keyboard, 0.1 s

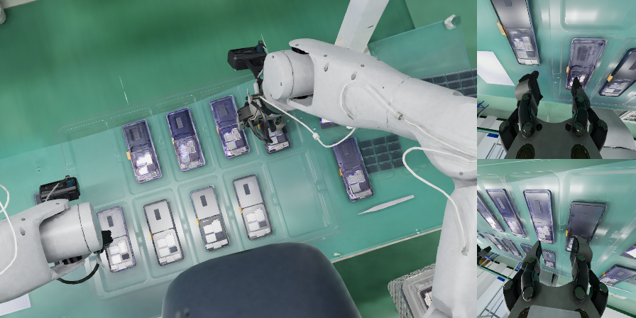R 31 1152 290, -28 95 -9, 92 30 26, 57. L -289 1154 44, -11 99 -4, 95 12 29, 59. Camera 1202, 0 98 18, 100 0 0

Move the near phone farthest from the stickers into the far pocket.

R> d13 f2 w5 i2 l5 L> d13 f1 w5 i1 l2 x1
